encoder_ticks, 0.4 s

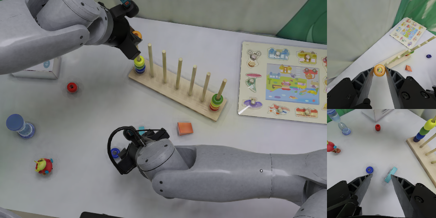R joints -34 -57 -10 -122 98 32 -58, 271 67 89, 33 37 -87, 74 -67 0, 44. L joints -18 -42 27 -103 -105 44 7, 482 91 249, 36 -35 -87, -71 -71 0, 27. Camera 81 -39 1092, 28 4 -96, 16 -99 0
1658,1398,1937,656,3167,2409,1384,44,1841,1575,2361,878,854,2550,2122,27

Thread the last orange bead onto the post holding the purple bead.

1624,1318,1917,724,3121,2411,1397,44,1841,1573,2364,894,867,2550,2105,0
